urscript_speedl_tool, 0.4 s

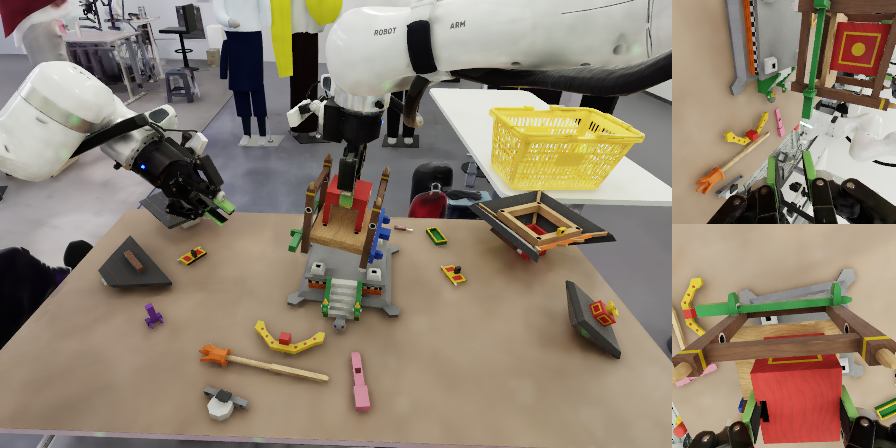R 34 349 604, -6 100 3, 23 -1 97, 69. L -196 370 558, 78 57 -24, 60 -80 6, 26. Camera 577, 1 57 82, 100 -2 0

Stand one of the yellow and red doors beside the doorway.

speedl(in_tool([-0.002, 0.064, 0.052, 0.04, -0.22, -0.21]), a=5) # right
rq_move(172) # right
speedl(in_tool([0.052, -0.082, -0.019, 0.26, 0.21, -0.42]), a=5) # left
rq_move(181) # left
